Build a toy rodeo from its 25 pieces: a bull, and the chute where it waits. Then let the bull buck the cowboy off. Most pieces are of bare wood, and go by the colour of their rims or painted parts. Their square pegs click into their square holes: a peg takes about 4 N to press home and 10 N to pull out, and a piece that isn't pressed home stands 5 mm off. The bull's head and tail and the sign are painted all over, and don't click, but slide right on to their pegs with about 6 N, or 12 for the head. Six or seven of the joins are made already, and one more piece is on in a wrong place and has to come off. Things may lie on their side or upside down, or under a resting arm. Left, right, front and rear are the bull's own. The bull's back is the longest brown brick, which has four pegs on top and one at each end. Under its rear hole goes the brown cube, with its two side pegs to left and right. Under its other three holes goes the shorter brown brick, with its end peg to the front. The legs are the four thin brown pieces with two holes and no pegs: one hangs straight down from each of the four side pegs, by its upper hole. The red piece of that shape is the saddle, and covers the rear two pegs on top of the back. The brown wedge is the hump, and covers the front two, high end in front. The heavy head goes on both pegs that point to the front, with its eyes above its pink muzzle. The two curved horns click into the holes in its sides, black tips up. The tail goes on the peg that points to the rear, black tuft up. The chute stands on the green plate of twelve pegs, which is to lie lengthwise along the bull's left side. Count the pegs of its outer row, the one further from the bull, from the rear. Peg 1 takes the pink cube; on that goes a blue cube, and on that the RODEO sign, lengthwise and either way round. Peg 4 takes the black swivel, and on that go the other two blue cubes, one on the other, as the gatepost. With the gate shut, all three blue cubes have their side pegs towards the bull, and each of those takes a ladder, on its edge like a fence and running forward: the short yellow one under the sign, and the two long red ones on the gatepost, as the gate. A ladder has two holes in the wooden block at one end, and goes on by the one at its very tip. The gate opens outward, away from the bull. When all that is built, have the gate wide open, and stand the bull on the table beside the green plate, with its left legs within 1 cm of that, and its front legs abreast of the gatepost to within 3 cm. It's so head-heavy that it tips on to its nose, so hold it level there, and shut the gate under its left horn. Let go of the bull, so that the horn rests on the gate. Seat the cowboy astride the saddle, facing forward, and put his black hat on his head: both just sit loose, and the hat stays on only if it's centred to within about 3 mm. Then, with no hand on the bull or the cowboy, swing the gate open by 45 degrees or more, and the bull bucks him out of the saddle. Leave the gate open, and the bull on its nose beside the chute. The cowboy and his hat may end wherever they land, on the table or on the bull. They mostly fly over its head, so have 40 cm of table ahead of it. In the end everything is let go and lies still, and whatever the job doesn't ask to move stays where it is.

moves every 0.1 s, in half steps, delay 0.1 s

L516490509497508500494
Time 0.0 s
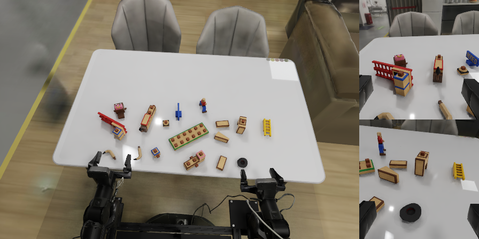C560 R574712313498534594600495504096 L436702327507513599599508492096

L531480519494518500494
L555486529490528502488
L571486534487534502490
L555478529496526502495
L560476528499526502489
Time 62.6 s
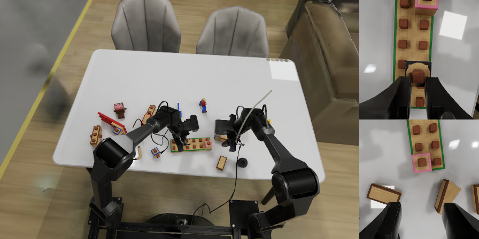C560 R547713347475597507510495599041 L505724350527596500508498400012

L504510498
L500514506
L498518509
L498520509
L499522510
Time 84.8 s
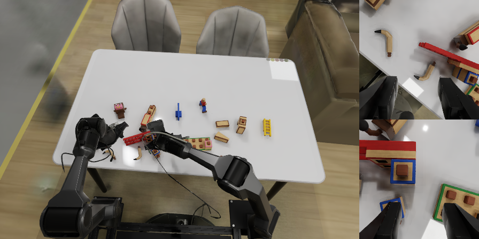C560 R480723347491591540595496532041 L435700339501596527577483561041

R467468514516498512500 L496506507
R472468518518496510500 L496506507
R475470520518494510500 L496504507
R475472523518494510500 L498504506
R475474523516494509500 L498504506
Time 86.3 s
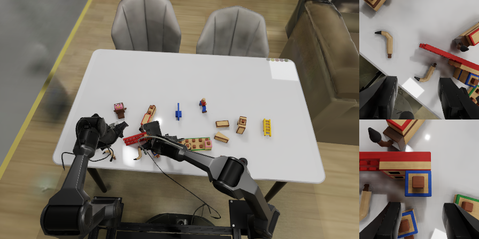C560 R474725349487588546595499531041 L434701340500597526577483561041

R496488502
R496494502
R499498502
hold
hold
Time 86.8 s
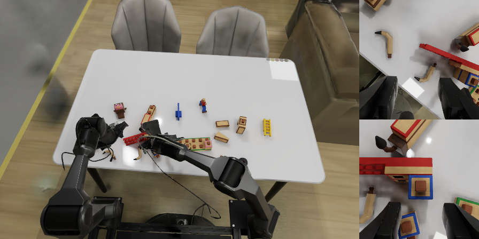C560 R474723350485587547595500531041 L434701340500597526577483561041

hold
R495518512
R492534522503498500500
R489542528
R495540522
R499536520
R499530520
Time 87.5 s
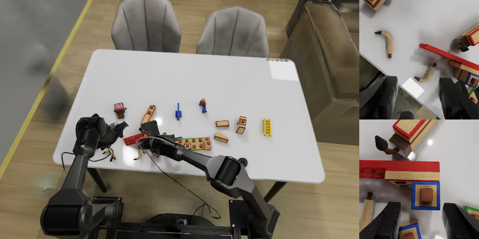C560 R471727352484586548594500533041 L434701340500597526577483561041

R499528520
R501522514
R502520513
R502518513
R501520514
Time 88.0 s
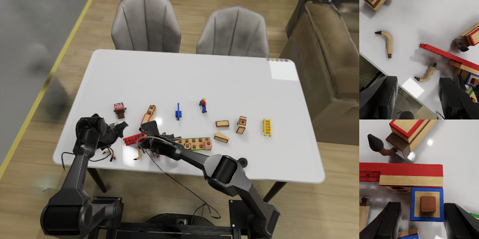C560 R471731354484586548594499533041 L434701340500597526577483561041

R500522516
R501520514
R504516511
R503510508
R505506507500500500460
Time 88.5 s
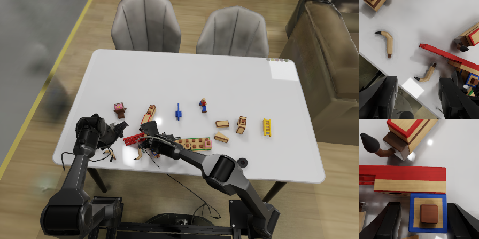C560 R470734355484586548594499533041 L434701340500597526577483561041

R505506507500500500460
R503506505498500499469
R506506505498500499469
R506506505498500499469
R506506502
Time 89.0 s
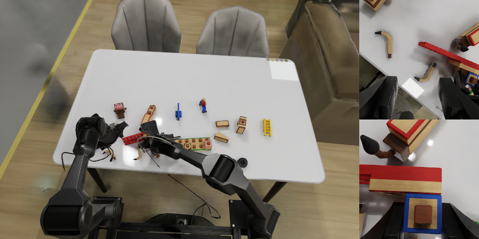C560 R470734356483586548594499534031 L434701340500597526577483561041

R504506501
R503506500
R503504500
R501504498
R501504498
R503504500
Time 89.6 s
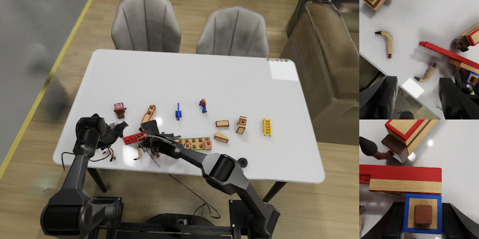C560 R470734356483586548594500534031 L434701340500597526577483561041

R503504500
R501504498
R501504498
R501504498
hold
R501504498
R501484498
R500466500
R506450500500496497490
R508436499498492496490
R520426496495480490490
R529416494493468486490
R535418487490460487490
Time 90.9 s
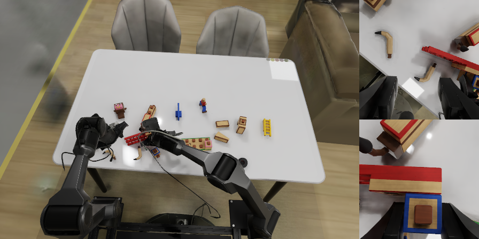C560 R474729356487590542592496538031 L434701340500597526577483561041

R533424483488456487490
R531434479488452490490
R527440475488450492490
R527448475487450497490
R526454472486450498490
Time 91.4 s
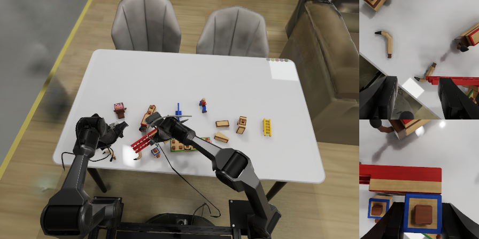C560 R482720354485595527576493564031 L434701340500597526577483561041

R528462474489448501490
R529468472489448504490
R529474472489448506490
R528478471489448509490
R529482472491448513490
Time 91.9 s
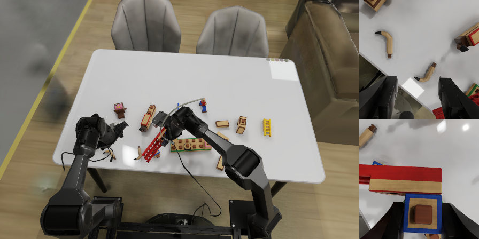C560 R491716352479597513551499586031 L434701340500597526577483561041

R530486471491448516490
R532490475493448520490
R531494476496450526490
R531496479501452530490
R527496481504454532490
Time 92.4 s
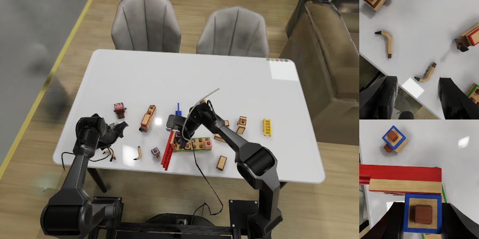C560 R502716350469595500519506598031 L434701340500597526577483561041

R512492484503468527490
R506494484505474525490
R502496483503478524490
R502500483503478524490
R497498485502482523490
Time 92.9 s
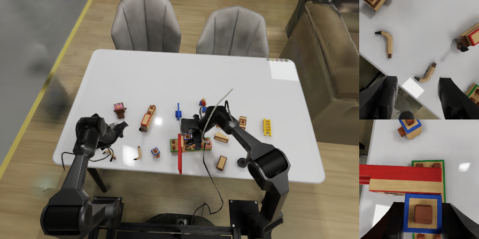C560 R509718349458591497496502600031 L434701340500597526577483561041

R489500485497490519490
R482502484495496515490
R479504485494498513490
R479506485492498512490
R479506485492498512490
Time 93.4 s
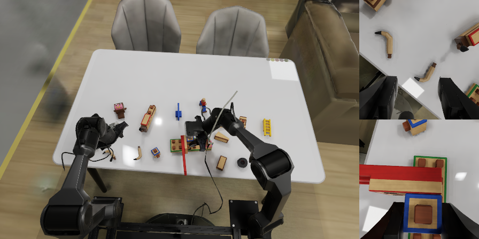C560 R512720349454589497490498599031 L434701340500597526577483561041

R479504485492500512490
R477502483491502511490
R477498483491502511490
R477494483491502511490
R477494483489500509490
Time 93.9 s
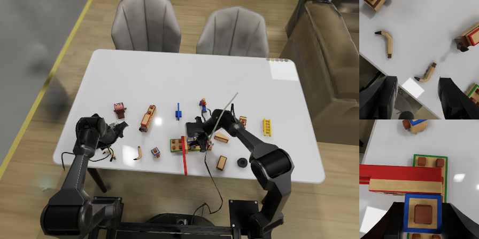C560 R512722349453588497489497599031 L434701340500597526577483561041

R477494483489500509490
R479494487492500509490
R485496490495500506490
R489498491
R495502493
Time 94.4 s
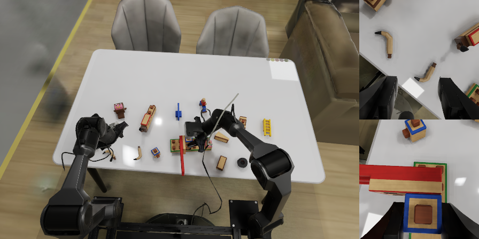C560 R510721349449586497491499600031 L434701340500597526577483561041

R500502494
R500502497
hold
hold
hold
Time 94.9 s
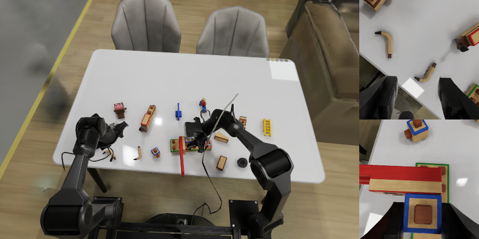C560 R509721348449586495491500600031 L434701340500597526577483561041

hold
R500504500
R500508500
R500510500
R500512500
R502510501
R500508503
R500508503
R502508504
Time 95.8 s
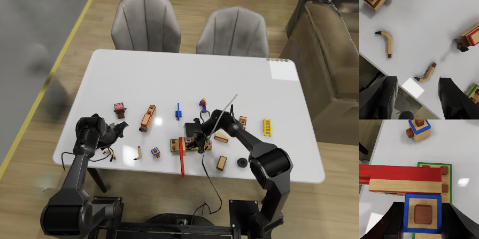C560 R509722347449586494490501599031 L434701340500597526577483561041

R502506504
R502506504
R500508506
R500510506
R499510504
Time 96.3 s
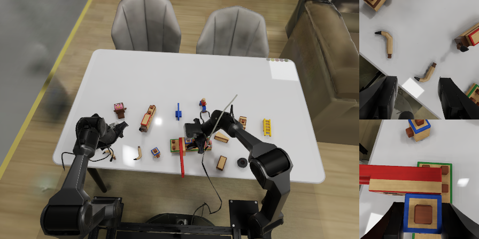C560 R509723347449586495490500600031 L434701340500597526577483561041

R500510503
R500516500
R501522498500500497490
R505538494497498495490
R510554488492498491490
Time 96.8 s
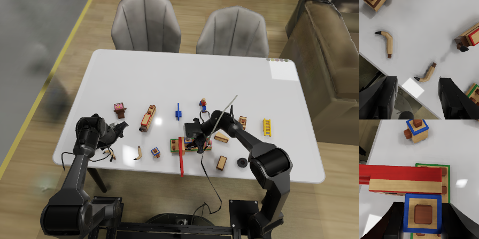C560 R509723348448585495490499600031 L434701340500597526577483561041

R517568480487498484490
R522582474484500478490
R522580477482500482490
R524578478480498486490
R524576478484494488490
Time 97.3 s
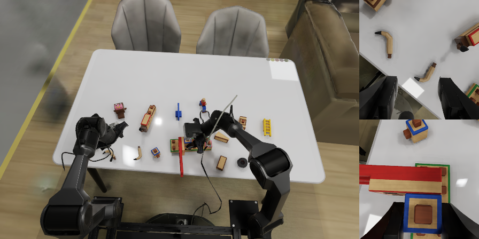C560 R508723348448586496491500600031 L434701340500597526577483561041

R525576480485494490490
R524576478488494490490
R522578477489494488490
R519578474490496484490
R519578474490496478490
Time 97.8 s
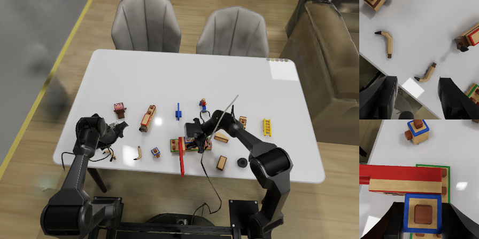C560 R509723348446584495489499599031 L434701340500597526577483561041

R519578474486498477490
R518576476483498477490
R509548487489500488490
R501520498498500499490
R503518500
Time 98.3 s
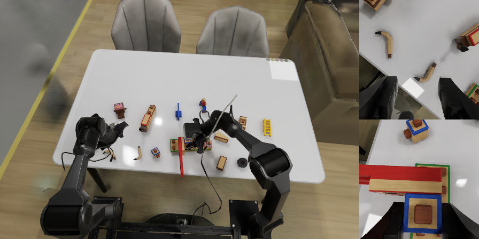C560 R508723348449586496490499600031 L434701340500597526577483561041

R501516498498500499490
R503516497
R503518497
R504518498
R503518500
R504518498
R504518498
R504516498
R503516497
R503514497
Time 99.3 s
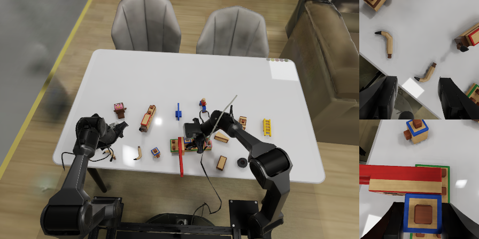C560 R508723348448585496490499600031 L434701340500597526577483561041

R503514497
R503514497
R504514498
R503514497
R503514497
R503514497
R503514497
R504514498
R508502499
R513490500
R513490500
R510492501
R510492501
R510492501
R508494499
R505496497
R507496498
R508498499
R510498501
R510498503
R507498504
R505498504
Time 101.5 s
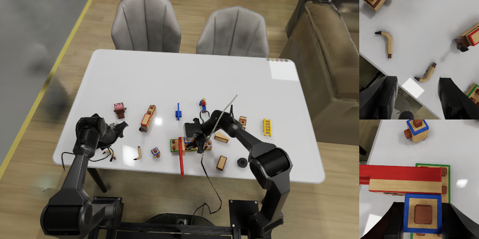C560 R509723348448585495490500600031 L434701340500597526577483561041

R502498501
R497500500
R497500497
R498500496
R503500497
R506500500
R506502500
R507502501
R506502502
R505502504
R500502503
R497502500
R498504499
R497504497
R500504497
R501504498
R503506500
R502508501
R502508501
R502508501
R502508501
R502508501
R502508501
R502506501
R501506498
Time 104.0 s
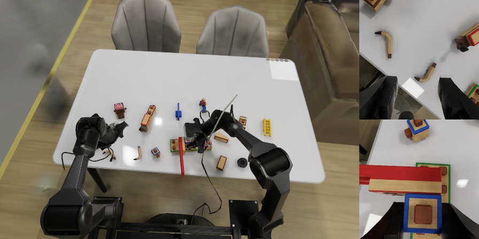C560 R509723348448586495490500599031 L434701340500597526577483561041

R501506498
R501506498
R501506498
R501506498
R501506498
R501506498
R501492498
R501478498
R497478497
R494480498
R493480496
R493480496
R494480498
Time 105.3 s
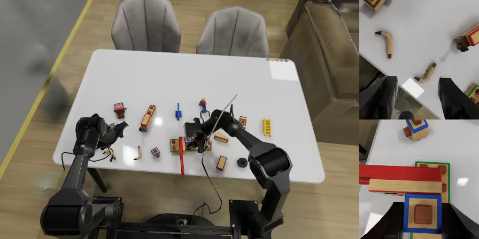C560 R509723348449586495491500600031 L434701340500597526577483561041

R494480498
R496480499
R494482500
R494484500
R496486502
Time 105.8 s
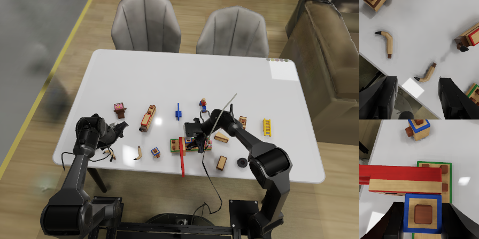C560 R509722348450586494490501599031 L434701340500597526577483561041

R496488502
R497492503
R499496502
hold
hold
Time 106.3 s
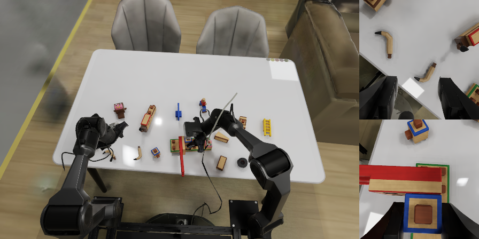C560 R509721348449586495490500599031 L434701340500597526577483561041

hold
R502506501502502501490
R503510503
R503512503
R502512504
R502512504
R502512504
R502512504
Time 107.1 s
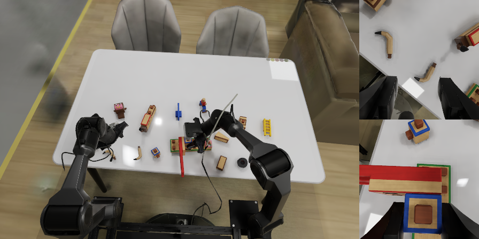C560 R509721347449586495490500600031 L434701340500597526577483561041

R502510504
R502512504
R502512504500502500490
R502512504
R502512504
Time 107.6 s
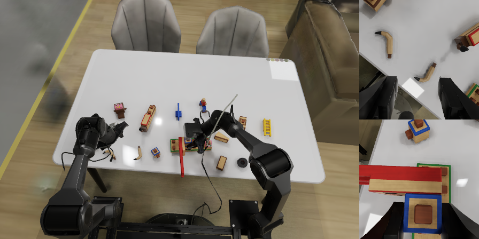C560 R509722347449586495490500600031 L434701340500597526577483561041

R502512504
R503512503
R502510501
R502510501
R503508500
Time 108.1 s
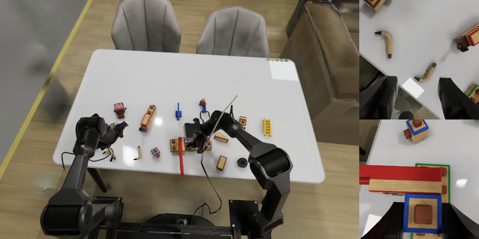C560 R509723348448585496491499600031 L434701340500596526577483561041

R503508500
R503510500
R503510500
R503508500
R503508500
R504508498
R503508500
R501506498
R501506498
R503506500
R501506498
R501506498
R501506498
R501504498
R501504498
R501504498
R501504498
R501504498
R501504498
R501504498
R503496500
R506486502
R506488502
R505488504
R505488504
R506488502
R504490501
R503492500
R504494501
R507494501
R507494501
R507494504
R506494505
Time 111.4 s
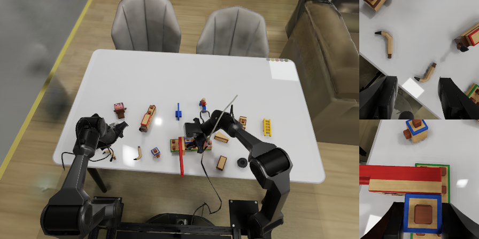C560 R509723348448585495491500600031 L434701340500596526577483561041

R502496504
R494486500
R491484498
R493484496
R494486495
R495486496
R500486497
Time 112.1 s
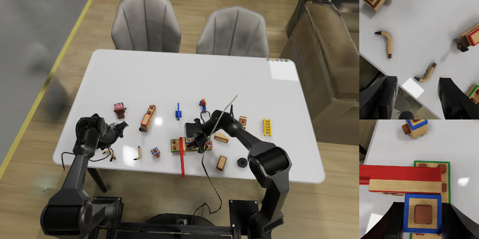C560 R510724348449586495491501600031 L434701340500596526577483561041

R500486497
R500486500
R499486502
R499486502
R494486500
R493488499
R493488496
R493488496
R495488496
R498488499
R497490500
R497492500
R497492500
R497490500
R497490500
R497490500
R497490500
R497492500
R497492500
R497492500
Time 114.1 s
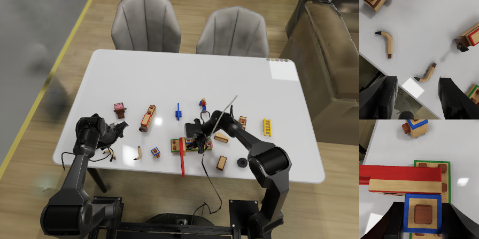C560 R510725348449586495491500600031 L434701340500596526577483561041

R497494500
R497494500
R497496500
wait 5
R500504497
R500510494500498497490
R503526490497498495490
R509542487492498493490
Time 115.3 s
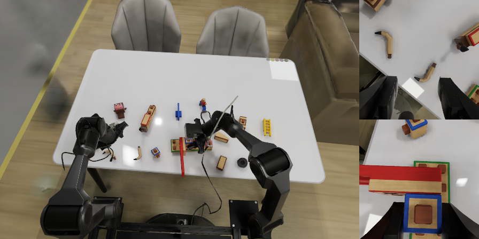C560 R510724348449586496491500600031 L434701340500596526577483561041

R514556480489498488490
R518566476486498483490
R517558477485496484490
R518556479482496487490
R520556480484494491490
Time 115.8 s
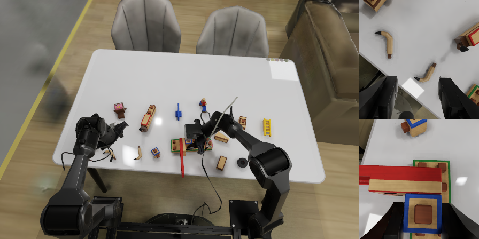C560 R510726348449586496492500600031 L434701340500596526577483561041

R523556480485494493490
R520556477488492492490
R520556477491494492490
R517556475490494487490
R514556475490494484490
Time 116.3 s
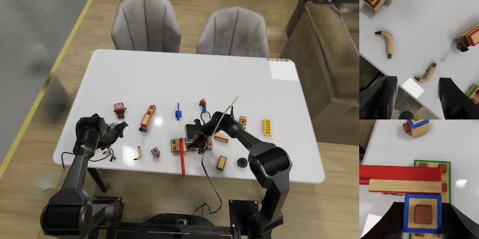C560 R510726348448585496490499600031 L434701340500596526577483561041

R515556476486498483490
R515556479484498481490
R506528490491498492490
R498500499499498502490
R498498499
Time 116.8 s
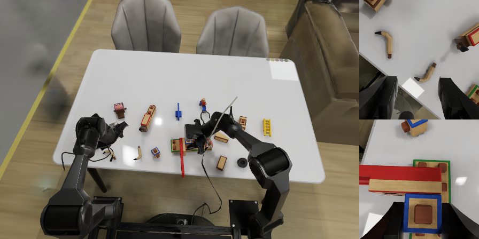C560 R510726348450586496492499600031 L434701340500596526577483561041

R498496499499498502490
R497496497
R497498497
R497498497
R498498496
R497498497
R497498497
R497498497
R498498496
R500498497
hold
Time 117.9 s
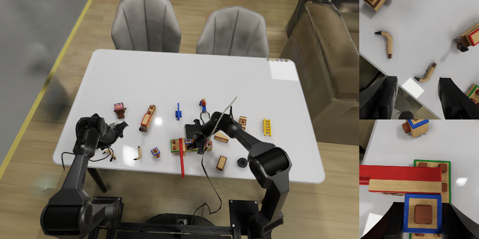C560 R509726348449586496491500600031 L434701340500596526577483561041

hold
hold
hold
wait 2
R499498502500500500517
R499498502500500500517
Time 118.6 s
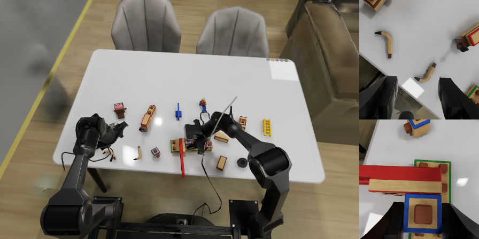C560 R509725348449586495490500600031 L434701340500596526577483561041

R500498500500500500515
hold
hold
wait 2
R509492502 L525514511494502498505
R516480503 L548530520488504495505
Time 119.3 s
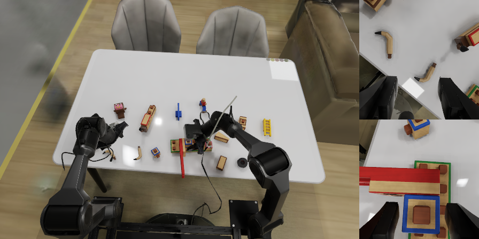C560 R509725348449586495490500599047 L434701340500597526577483561042

R517478502 L550530522488504495500
R517472504 L557534520487502497506
R519470506 L564536518487502497506
R522470505 L574542519486502498500
R519478506 L553530512490502499500
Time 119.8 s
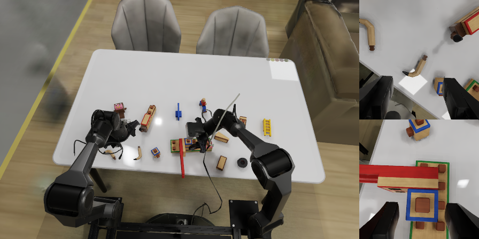C560 R511721348448585494490500599047 L445708344503599516579487560051

R522474505 L553532506489502501505
R523468507 L557536501489502501505
R526462507 L564542499487504502500
R539452513500508497500 L565544495487504502500
R552444519498514496500 L563542491487502502500
